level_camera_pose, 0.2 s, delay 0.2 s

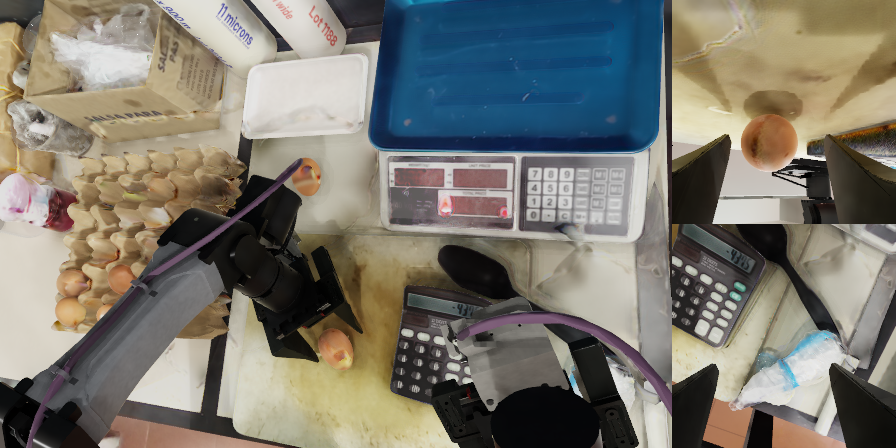R -33 555 -34, -19 76 62, 96 0 29, 81. L -285 698 20, 18 94 -28, 86 -1 51, 70. Camera 744, -36 90 23, 93 37 0
R492639241481576562596500529081 L429674255518594472586499551070

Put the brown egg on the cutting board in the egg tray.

R492639242481576562596500529080 L428675254517594471587500550070
